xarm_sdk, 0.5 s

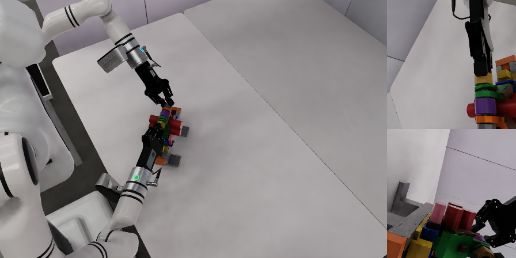R 307 -21 158, 71 70 1, -23 23 95, 23. L 369 46 163, 20 -72 -66, -50 50 -70, 22. Camera 115 -540 935, 29 50 -82, 86 -51 0
right.set_servo_cartesian([306.9, -20.6, 157.7, 89.5, 18.9, 134.4])
right.set_gripper_position(308)
left.set_servo_cartesian([369.2, 46.1, 162.7, -133.4, -15.2, -150.5])
left.set_gripper_position(293)

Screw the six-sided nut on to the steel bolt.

right.set_servo_cartesian([308.6, -19.8, 158.2, 89.4, -35.2, 135.1])
right.set_gripper_position(147)
left.set_servo_cartesian([369.3, 46.1, 162.7, -133.5, -15.2, -150.6])
left.set_gripper_position(119)
